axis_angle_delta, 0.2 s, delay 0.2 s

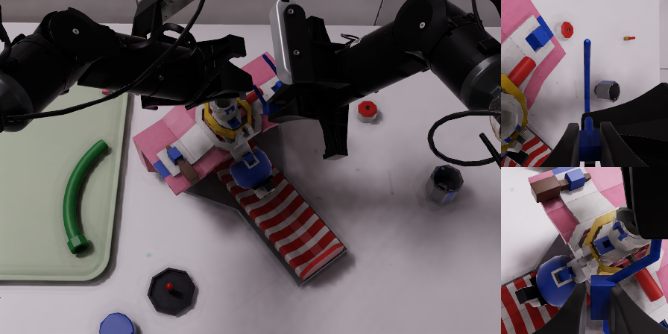R 371 -25 189, 5 65 -76, 97 15 20, 12. L 383 24 224, 25 -73 -64, -4 -67 74, 11. Camera -28 -8 864, 43 2 -90, 2 -100 -1

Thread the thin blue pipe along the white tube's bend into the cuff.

right position: 0.0 0.0 0.1; rotation: 0.77 0.52 -0.37 0.1; gripper: 2.7
left position: 0.0 0.0 0.0; rotation: -0.45 0.89 -0.01 0.1; gripper: 0.2
